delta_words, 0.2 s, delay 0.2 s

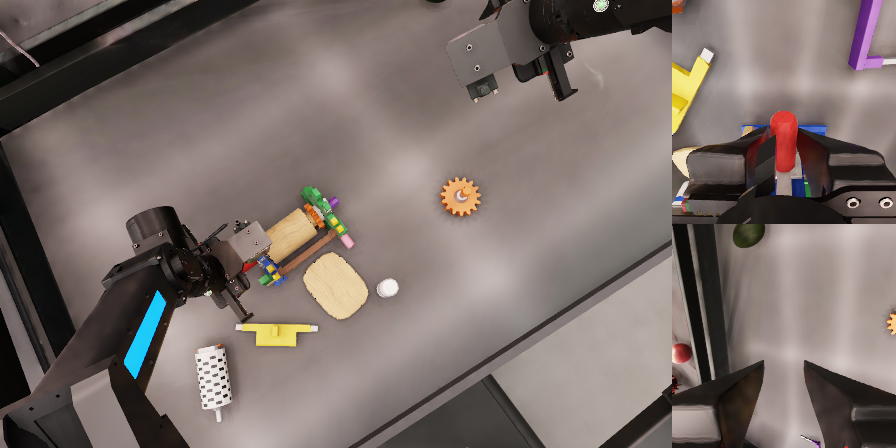R 177 438 311, -22 88 43, 47 48 -74, 33. L -171 711 62, 20 97 15, -60 0 80, 22. Camera 767, -1 98 19, 100 1 0

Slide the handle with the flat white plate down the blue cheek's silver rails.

R right 0 open 1 L down 4 away 1 tipaway 0 close 22
